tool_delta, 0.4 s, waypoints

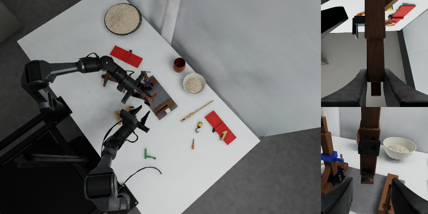R -81 978 239, 58 27 76, 80 -4 -60, 44. L -63 879 278, 75 48 -46, 58 -13 81, 18. Camera 1132, 0 97 26, 100 0 0

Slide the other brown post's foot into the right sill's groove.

R500500500500500500501 L502489505504498497482
